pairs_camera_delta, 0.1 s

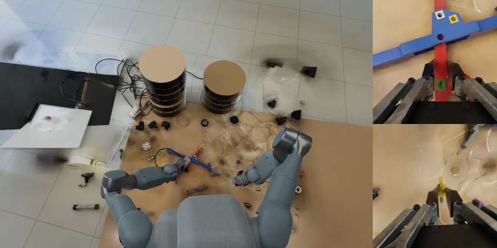R 335 367 1396, -13 33 94, -30 -91 28, 13. L 10 284 1507, 35 1 93, 75 60 -29, 18. Camera 1517, 0 -40 -92

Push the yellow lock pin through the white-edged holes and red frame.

R: position x=-30 y=-24 z=+7 rotation rx=+0.0 ry=-4.3 rz=+4.6 grip=-13 | L: position x=+0 y=+0 z=+0 grip=-18
